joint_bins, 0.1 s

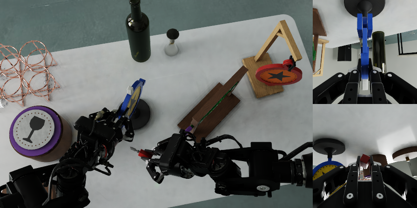R joints 57 -16 4 97 -98 23 -21, 326 42 112, 32 64 -70, -83 54 12, 20. L joints -72 35 11 -102 84 4 30, 450 92 176, 70 -44 -57, 54 84 0, 14. Camera 202 34 1011, 29 -4 -96, -14 -99 0

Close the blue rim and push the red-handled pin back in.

128 128 128 128 128 128 128 0 130 129 129 129 130 131 125 38
